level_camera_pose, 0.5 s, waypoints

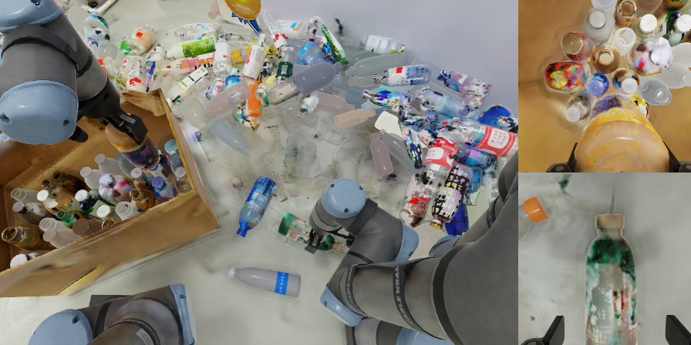R 159 848 169, -1 100 -1, -43 -1 -90, 87. L -291 563 322, 0 100 0, -89 0 45, 67. Camera 961, 0 93 38, 100 0 0
R540712292499600499457499410087 L427641330500600500411500545067

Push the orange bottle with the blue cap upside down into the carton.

R540716292500600499457499410088 L427644330500600500411500545028
